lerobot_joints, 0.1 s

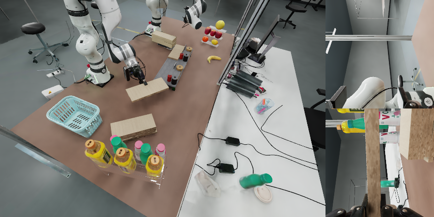R joints 28 3 -8 -164 -125 104 -101, 485 -563 208, 84 -54 -8, -7 5 -100, 18. L joints -52 33 25 -95 25 44 -57, 362 456 352, -68 73 -5, 3 -3 -100, 74. Camera 857 -1146 874, -21 55 -81, 89 44 7
{"right_j1.pos": 28.3, "right_j2.pos": 2.7, "right_j3.pos": -8.5, "right_j4.pos": -163.7, "right_j5.pos": -124.6, "right_j6.pos": 103.6, "right_j7.pos": -101.1, "right_grip.pos": 21, "left_j1.pos": -51.6, "left_j2.pos": 32.8, "left_j3.pos": 24.5, "left_j4.pos": -94.5, "left_j5.pos": 25.2, "left_j6.pos": 44.3, "left_j7.pos": -57.0, "left_grip.pos": 84}

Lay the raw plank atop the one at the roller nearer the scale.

{"right_j1.pos": 33.3, "right_j2.pos": 3.2, "right_j3.pos": -2.9, "right_j4.pos": -162.5, "right_j5.pos": -116.0, "right_j6.pos": 101.6, "right_j7.pos": -103.0, "right_grip.pos": 0, "left_j1.pos": -51.6, "left_j2.pos": 32.8, "left_j3.pos": 24.5, "left_j4.pos": -94.5, "left_j5.pos": 25.2, "left_j6.pos": 44.3, "left_j7.pos": -57.0, "left_grip.pos": 84}
